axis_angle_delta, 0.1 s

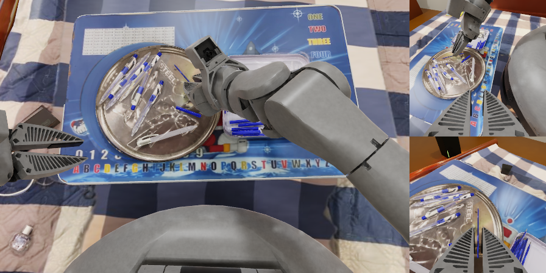R 613 50 24, 45 38 -81, 64 -77 0, 15. L 424 241 133, 21 -61 -77, -94 -34 0, 25. Camera 268 0 729, 30 3 -95, 3 -100 -2

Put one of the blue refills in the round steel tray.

right position: -1.1 -1.1 1.9; rotation: -0.48 -0.80 -0.37 0.1; gripper: 1.8
left position: 0.0 0.0 0.0; rotation: 0.54 -0.64 0.54 0.1; gripper: 2.6
